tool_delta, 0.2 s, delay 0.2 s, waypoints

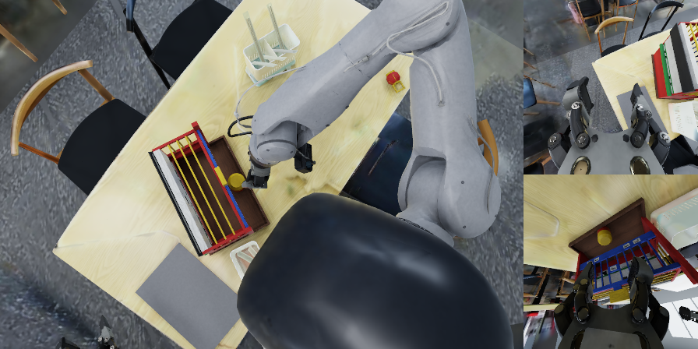R -20 988 167, -19 97 -16, 2 -16 -99, 63. L -359 880 -178, -43 50 75, 86 0 50, 69. Camera 1179, 0 99 16, 100 0 0

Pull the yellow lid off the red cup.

R504472547506492467501 L500500500500500500501
